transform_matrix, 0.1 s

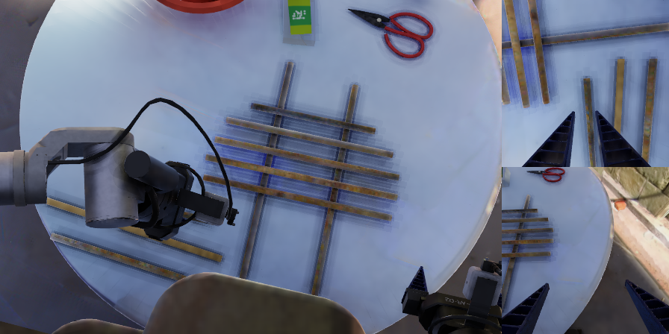R 244 -315 131, 71 0 -71, 1 -100 0, 103. L 267 123 66, 3 -30 -95, -100 6 -5, 29. Camera 136 -15 1143, 21 5 -98, 21 -98 0
right matrix: 0.707 0.007 0.707 0.244 0.006 -1.000 0.004 -0.315 0.707 0.001 -0.707 0.131; gripper: 0.103
left matrix: -0.077 -0.996 0.032 0.267 -0.951 0.064 -0.302 0.123 0.299 -0.054 -0.953 0.066; gripper: 0.029

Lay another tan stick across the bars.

right matrix: 0.707 0.007 0.707 0.244 0.006 -1.000 0.004 -0.314 0.707 0.001 -0.707 0.131
left matrix: -0.082 -0.996 0.021 0.250 -0.953 0.072 -0.294 0.155 0.291 -0.044 -0.956 0.062; gripper: 0.030
